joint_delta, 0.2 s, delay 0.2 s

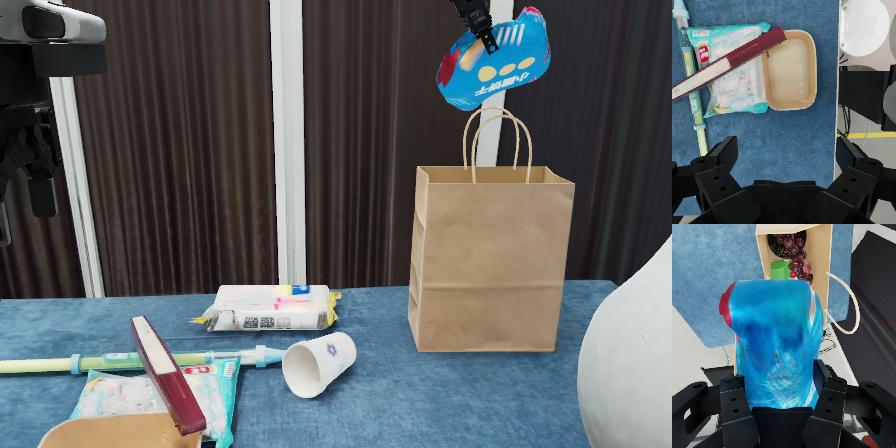R joints 13 8 0 -89 -29 90 -111, 592 -248 446, 0 -51 -86, 98 -15 9, 53. L joints 0 -39 0 -154 -1 112 44, 325 244 296, -3 -1 -100, -100 -1 3, 85. Camera -186 -27 462, 95 -3 -32, -3 -100 0

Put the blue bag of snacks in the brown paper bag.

R492557499584506471429501
